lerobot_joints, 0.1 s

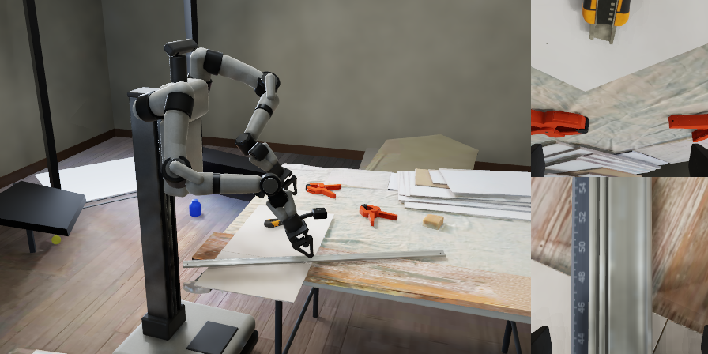R joints -18 36 -21 -97 27 60 -14, 536 -214 54, 43 21 -88, 46 -89 1, 69. L joints -73 13 -104 -105 -49 65 -90, 387 44 142, 34 48 -81, -81 58 0, 67. Camera 925 -1648 836, -33 88 -34, 94 35 0
{"right_j1.pos": -18.4, "right_j2.pos": 36.0, "right_j3.pos": -21.2, "right_j4.pos": -96.7, "right_j5.pos": 26.6, "right_j6.pos": 59.9, "right_j7.pos": -14.0, "right_grip.pos": 77, "left_j1.pos": -72.7, "left_j2.pos": 13.4, "left_j3.pos": -104.5, "left_j4.pos": -105.5, "left_j5.pos": -48.7, "left_j6.pos": 65.0, "left_j7.pos": -90.1, "left_grip.pos": 74}

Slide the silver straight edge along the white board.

{"right_j1.pos": -18.0, "right_j2.pos": 35.6, "right_j3.pos": -21.5, "right_j4.pos": -96.0, "right_j5.pos": 26.4, "right_j6.pos": 59.6, "right_j7.pos": -14.2, "right_grip.pos": 76, "left_j1.pos": -72.7, "left_j2.pos": 13.4, "left_j3.pos": -104.5, "left_j4.pos": -105.5, "left_j5.pos": -48.7, "left_j6.pos": 65.0, "left_j7.pos": -90.1, "left_grip.pos": 75}
